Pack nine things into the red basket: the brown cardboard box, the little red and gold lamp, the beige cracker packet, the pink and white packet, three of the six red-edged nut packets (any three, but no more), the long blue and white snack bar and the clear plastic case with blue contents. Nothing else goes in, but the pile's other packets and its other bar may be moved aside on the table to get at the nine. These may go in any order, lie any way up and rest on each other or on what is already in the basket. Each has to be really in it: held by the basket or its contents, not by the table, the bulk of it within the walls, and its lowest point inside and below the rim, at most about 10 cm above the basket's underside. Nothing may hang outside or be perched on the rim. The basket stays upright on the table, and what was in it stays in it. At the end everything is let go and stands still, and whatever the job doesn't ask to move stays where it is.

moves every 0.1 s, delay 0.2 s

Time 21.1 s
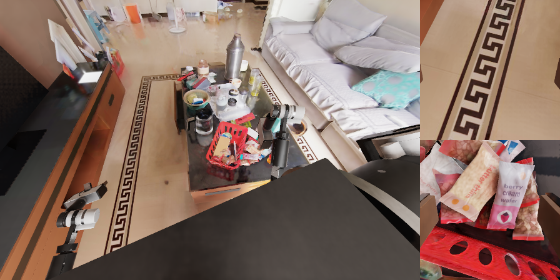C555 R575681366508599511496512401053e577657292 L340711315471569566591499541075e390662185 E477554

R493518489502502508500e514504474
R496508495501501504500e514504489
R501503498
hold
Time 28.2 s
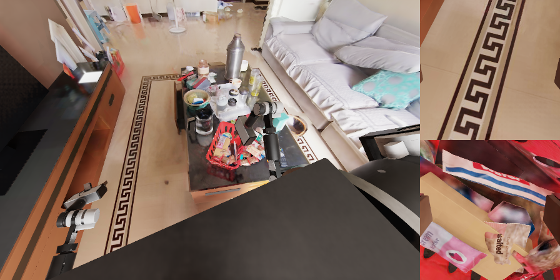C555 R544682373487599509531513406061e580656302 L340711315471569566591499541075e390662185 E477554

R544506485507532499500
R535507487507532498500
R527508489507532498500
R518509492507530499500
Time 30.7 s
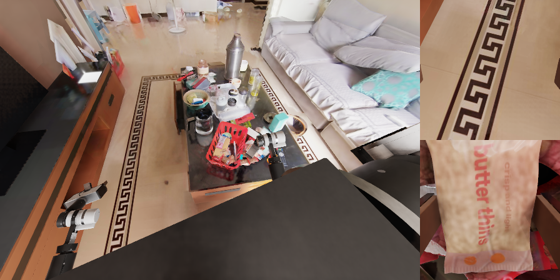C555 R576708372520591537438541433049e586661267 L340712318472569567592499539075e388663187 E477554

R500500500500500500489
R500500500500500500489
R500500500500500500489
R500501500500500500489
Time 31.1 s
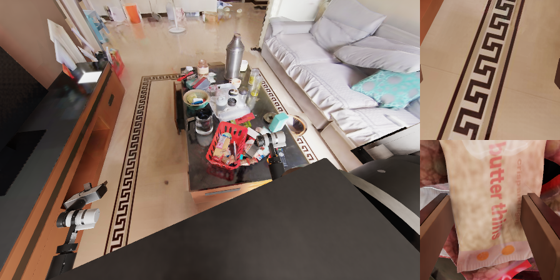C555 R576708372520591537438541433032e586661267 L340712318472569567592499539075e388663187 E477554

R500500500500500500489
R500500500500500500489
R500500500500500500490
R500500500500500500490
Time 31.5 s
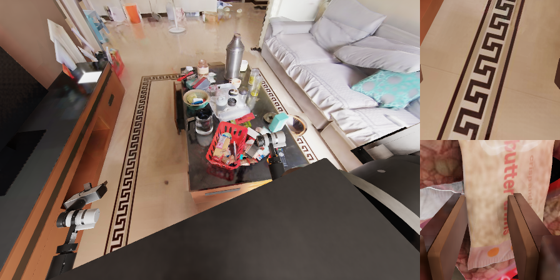C555 R576708373520591537438541433021e586661267 L340712318472569567592499539075e388663187 E477554

R500501500500500500495
R500501499500500500495
R500500499500500500495
R500500500500500500505
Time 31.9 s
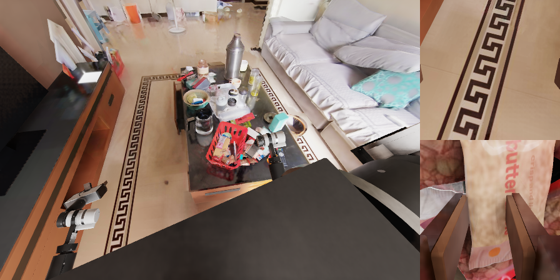C555 R576708373520591537438541433019e586661267 L340712318472569567592499539075e388663187 E477554

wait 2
R499500499495500504514
R499500498491499507505
R498499499487498511500
R497499498482497515500
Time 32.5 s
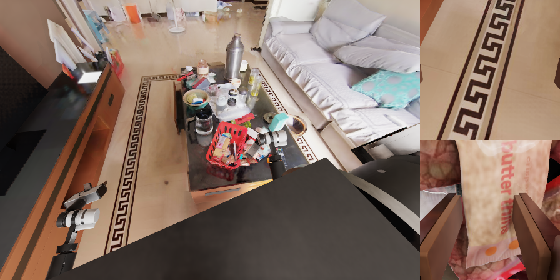C555 R576708372516593532437535431027e586661270 L340712318472569567592499539075e388663187 E477554

R499498501485498514500
R499498502488499511500
R496501497494499505500
R494502495
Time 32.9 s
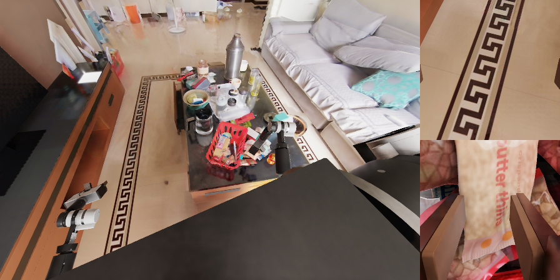C555 R575708370495599509436504424024e587661282 L340712318472569567592499539075e388663187 E477554

R493504491
R492505491
R496492494
R500479498
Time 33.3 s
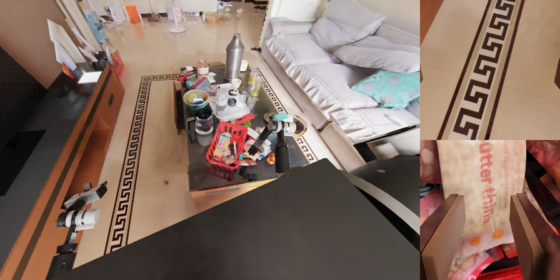C555 R572709368492599507436500423024e586660284 L340712318472569567592499539075e388663187 E477554

R507472493500500501537
R513468485500500501537
R512476487500500500514e500500497
R508485491e499500497
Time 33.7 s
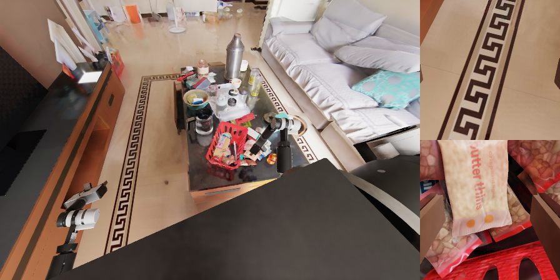C555 R573699366491599506437499422054e586660285 L340711315471569566591499541075e390662185 E477554

R503493496
hold
hold
hold
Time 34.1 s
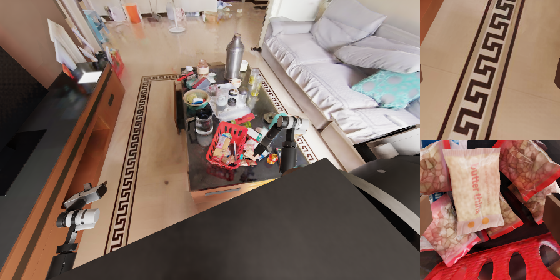C555 R575693362491599506437499422061e587660284 L340711315471569566591499541075e390662185 E477554

R499504500506500498495
R498509501512499497495
R496515499519497495500
R495519500525497493500
R495522498518498495500
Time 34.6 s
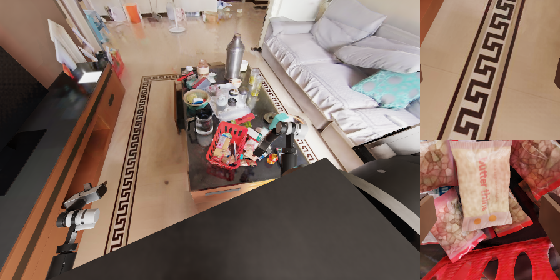C555 R575696364495598521439514422056e588660275 L340711315471569566591499541075e390662185 E477554

R497523500511498497500
R499523505505499499500
R500523506
R500516508
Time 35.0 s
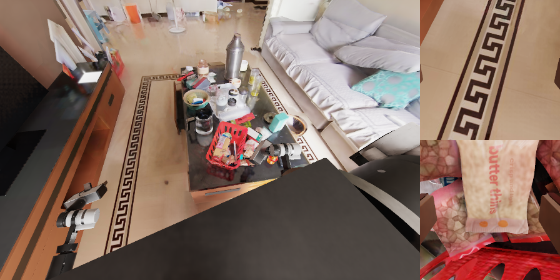C555 R574706364501589545442537428056e591660251 L340712318472569567592499539075e388663187 E477554

R500511506
R500506503500500500495
R500501500500500500495
R500500499500501500489
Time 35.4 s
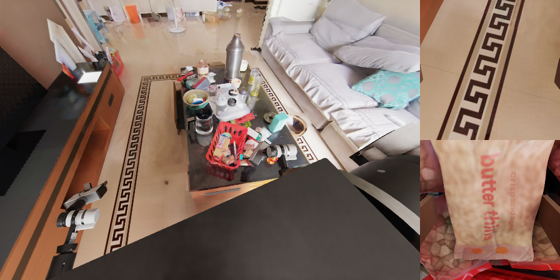C555 R574712367501589545442537428054e592660252 L340712318472569567592499539075e388663187 E477554

R500500499500501500489
R500500500500500500489
R500501500500500500489
R500501499500500500495
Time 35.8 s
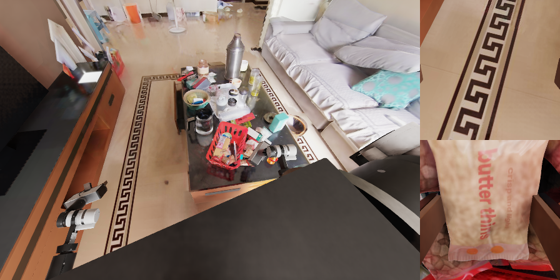C555 R573711369500589545443537427046e593659254 L340711315471569566591499541075e390662185 E477554

R500500499500500500495
R500500500500500500495
R500501500500500500505
hold
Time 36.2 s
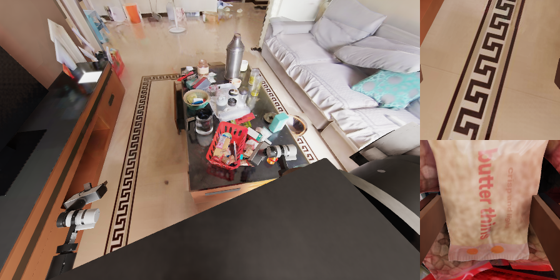C555 R573711369500589546443538427046e594659254 L340711315471569566591499541075e390662185 E477554

hold
R500501499499500500514
R500501498499500500511
hold
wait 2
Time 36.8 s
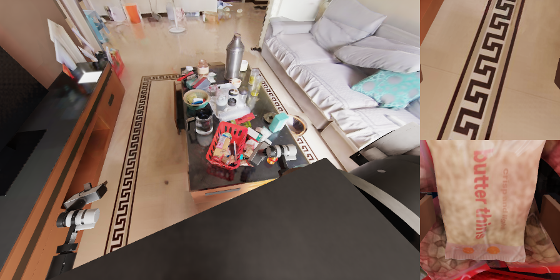C555 R573711368500589545443537427057e594659254 L340711315471569566591499541075e390662185 E477554

hold
R501501501500498499500
R501502501500495497500
R501502501500495497500
R501502501500496498500
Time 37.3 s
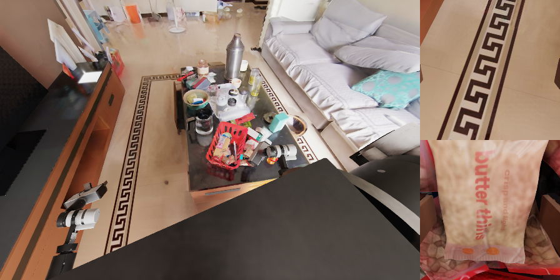C555 R573712368500589545445538425056e594659254 L340711315471569566591499541075e390662185 E477554

R501502500500498499495
R501501500500500500495
R501501500500500500489
R500501500500500500489
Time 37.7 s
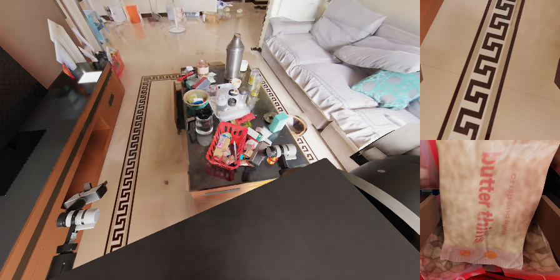C555 R573712369500589545450539423053e596660255 L340711315471569566591499541075e390662185 E477554

R500501499500500500489
R501500499500500500495
R500500500500501500495
R500501500500501500495
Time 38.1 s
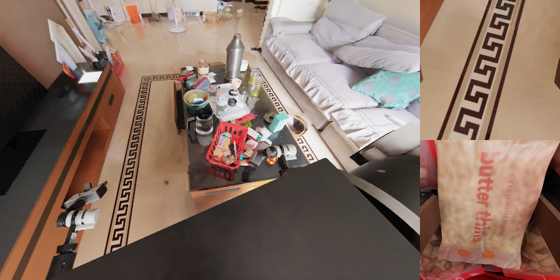C555 R573712369500589545450539423050e597660255 L340711315471569566591499541075e390662185 E477554

R500501500500500500505
hold
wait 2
R500490499
R500480499
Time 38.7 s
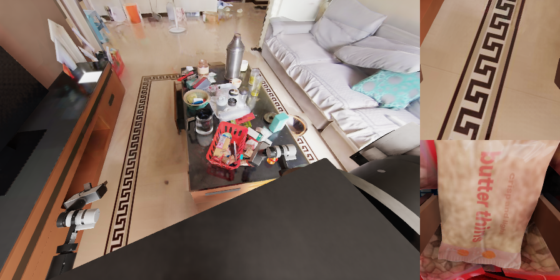C555 R574712369500589546450540423050e596660255 L340711315471569566591499541075e390662185 E477554

R500469501498493499500
R500462502496486497500
R499454505495478494500
R497449506493472493500
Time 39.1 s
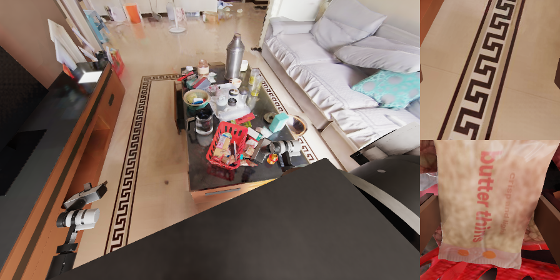C555 R574702368498591542457537418050e598660260 L340711315471569566591499541075e390662185 E477554

R492455514494470493500
R487461521494470493500
R481472527493471493500
R475481533493470493500
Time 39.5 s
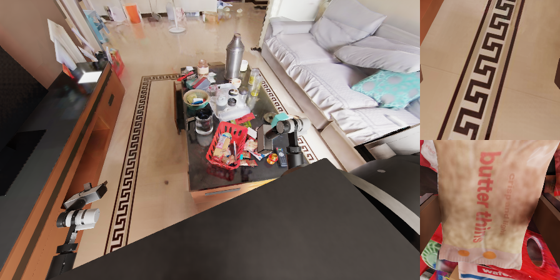C555 R572684369493596529498529404050e602662284 L340712318472569567592499539075e388663187 E477554

R470491536493470493505
R467498539493471493505
R472509533492470493505
R500500500500500500505
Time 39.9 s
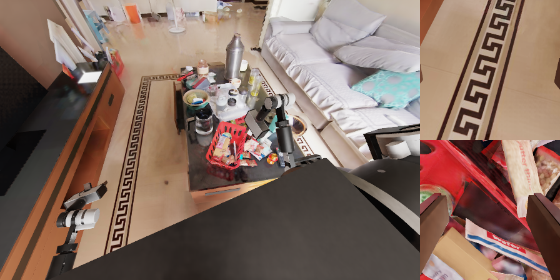C555 R560678383494599513545514412042e600655313 L340712318472569567592499539075e388663187 E477554

R500500500500500500505
R492508508497488498505
R497499505500497499505
R500500501500500500505
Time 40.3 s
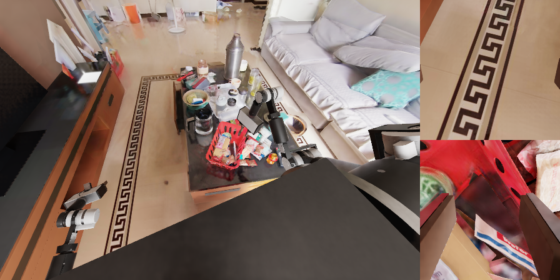C555 R556680387496600508560509421033e597650321 L340712317472569567592499539075e388663187 E477554

R500500500500500500505
R500500500500500500505
R500500500500500500505
R500500500500500500505
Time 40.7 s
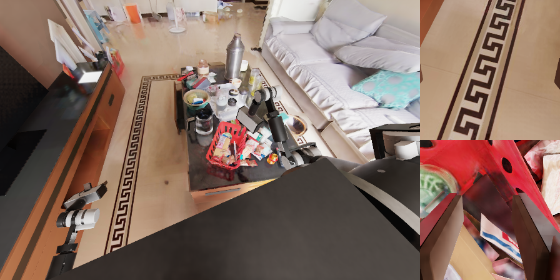C555 R555680389496600507563508423025e597649325 L340711315471569566591499541075e390662185 E477554

R500500500500500500505
R500500500500500500505
R500500500500500500505
R500500500500500500505
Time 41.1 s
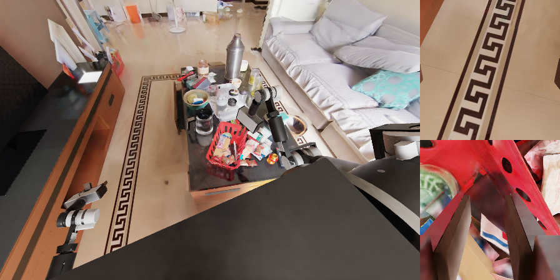C555 R555680389496600507563508423017e597649325 L340711315471569566591499541075e390662185 E477554

R500500500500500500505
R500500500500500500505
R500500500500500500505
R500500500500500500505
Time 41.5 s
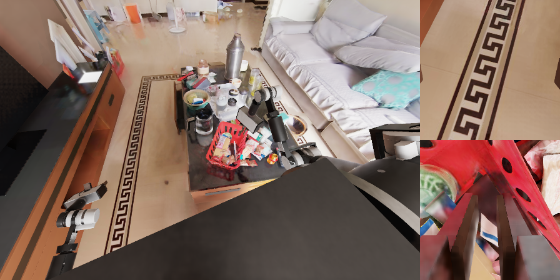C555 R555680389496600507563508423009e597649325 L340711315471569566591499541075e390662185 E477554

R500500500500500500505
R500500500500500500505
R500500500500500500505
hold
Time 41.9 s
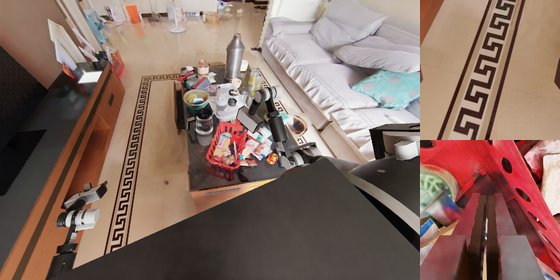C555 R555680389496600507563508423001e598649324 L340711315471569566591499541075e390662185 E477554

hold
R507504495502499503540
R514508490504497506540
R527516482506495510538
R537521477509494513519
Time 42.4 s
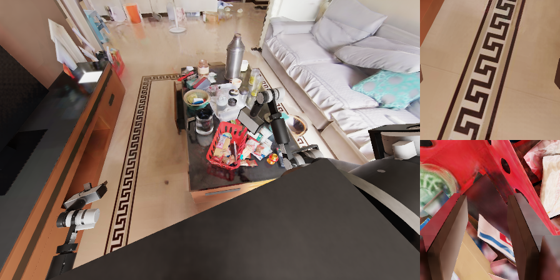C555 R556681388492599510564512424031e602651320 L340711315471569566591499541075e390662185 E477554

R539522474509494513500
R538521474508494512500
R528516481505496508500
R518511487503498505500
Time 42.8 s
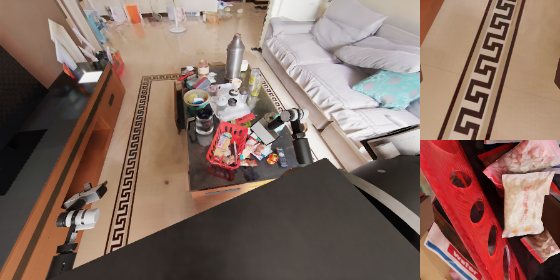C555 R570688379471593522566536434059e621658297 L340711315471569566591499541075e390662185 E477554

R508506493502499503500
R503503497
hold
hold
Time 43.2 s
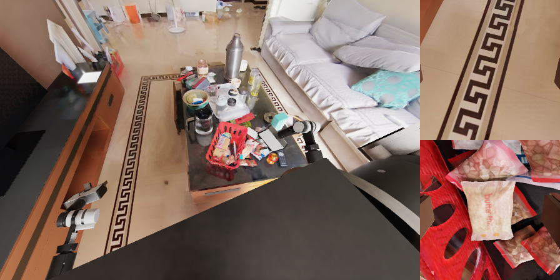C555 R578693373465590526564543436059e629659280 L340712318472569567592499539075e388663187 E477554

R492508497503501496500
R484516494506502493500
R478524492507502493500
R477530494508503492500
R483528500504502496500
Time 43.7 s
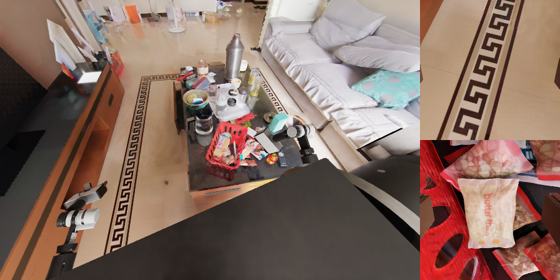C555 R573698372472590533565543438059e626660276 L340712318472569567592499539075e388663187 E477554

R489525505
R495518506
R497513504
R498507503500500500494
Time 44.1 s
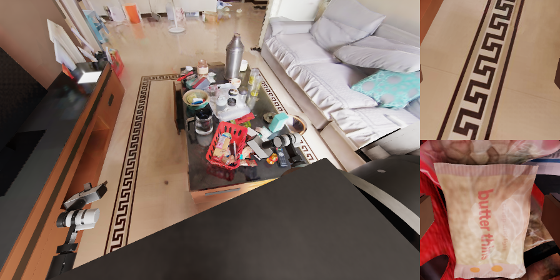C555 R567709373477590538566543438059e620661271 L340712318472569567592499539075e388663187 E477554

R499501501500500500494
R500500500500500500488
R500500500500500500488
R500500500500499500488
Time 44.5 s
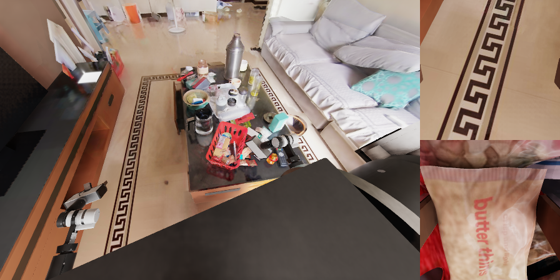C555 R567712374477590538566543438051e620661271 L340712318472569567592499539075e388663187 E477554

R500500500500500500494
R500500500500500500494
R500500500500500500494
R500500500500500500504
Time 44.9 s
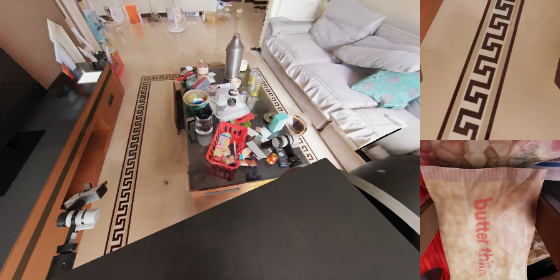C555 R567712374477590538566543439049e620661271 L340712318472569567592499539075e388663187 E477554

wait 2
R505490498
R510481497
R513471497
R514464496
R513456497500499497500
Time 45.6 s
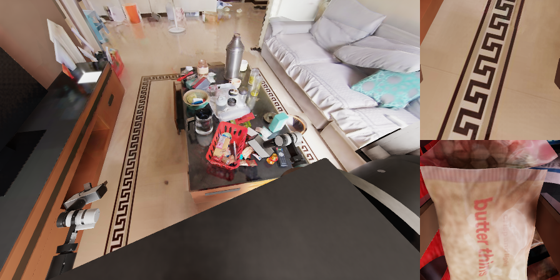C555 R569708373477590538567543439049e621661271 L340712318472569567592499539075e388663187 E477554

R511449498499497494500
R492456518497494488500
R474466537495491482500
R464480547496490484500
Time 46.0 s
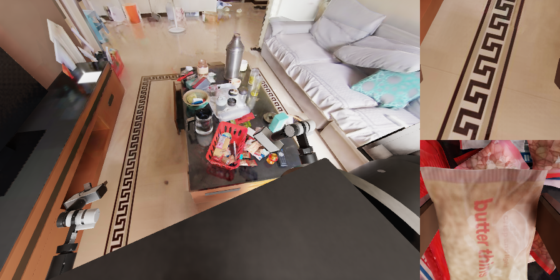C555 R574687372483593534572535440049e623659284 L340712318472569567592499539075e388663187 E477554

R460494551497492487500
R465514543495491484500
R470529536494490481500
R482541522495491483500e466488519
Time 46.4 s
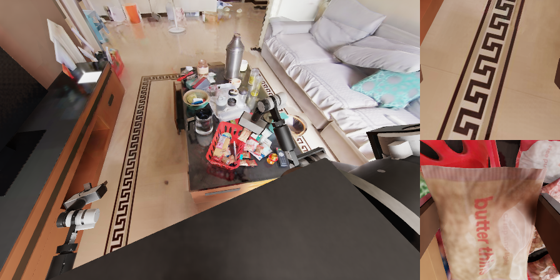C555 R560683391504597524586510449049e605653317 L340712318472569567592499539075e388663187 E477554

R492548509495492486500
R497541501497495492500
R499530500499498497500
R501522499
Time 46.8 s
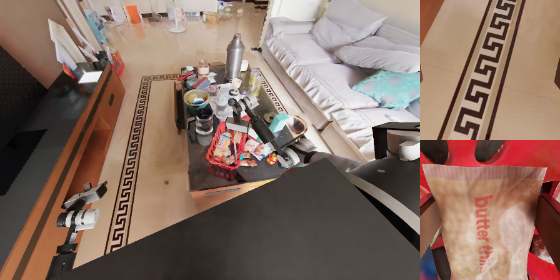C555 R552700401523596519591486462049e592647328 L340711315471569566591499541075e390662185 E477554

R500515499
R500508499
R500502499
hold
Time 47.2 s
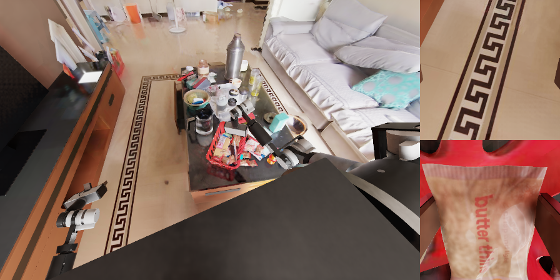C555 R552709401524595518592484464049e591648327 L340711315471569566591499541075e390662185 E477554

hold
R501500500500500500514
R501500500500500500505
hold
